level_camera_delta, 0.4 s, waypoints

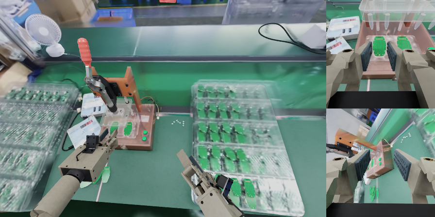R 41 394 97, -40 37 84, 57 82 -9, 39. L -207 459 203, 6 57 82, 100 0 -8, 25. Camera 561, -5 84 54, 100 5 0

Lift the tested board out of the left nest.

R500500500500500500499 L500506502500500500499
